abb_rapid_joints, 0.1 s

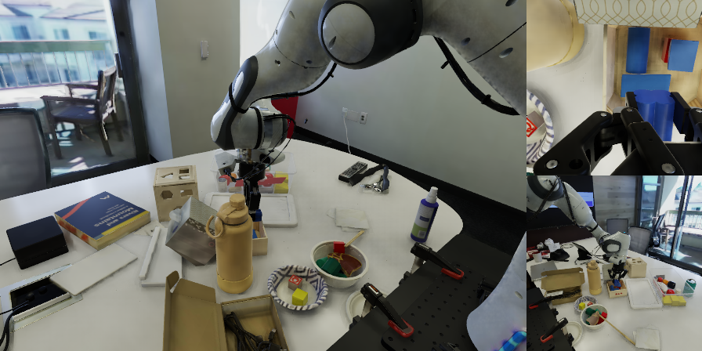R joints 24 53 -25 -96 39 134 95, 630 39 113, -11 12 -99, 87 -46 -15, 36. Camera 31 519 634, 67 -59 -46, -65 -76 3
MoveAbsJ [24.0,53.0,-24.8,-96.2,39.1,133.5,95.2], vmax, fine, tool0;
g_MoveTo 36.1;

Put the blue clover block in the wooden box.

MoveAbsJ [23.7,54.3,-24.2,-94.5,39.7,132.5,97.1], vmax, fine, tool0;
g_MoveTo 0.0;
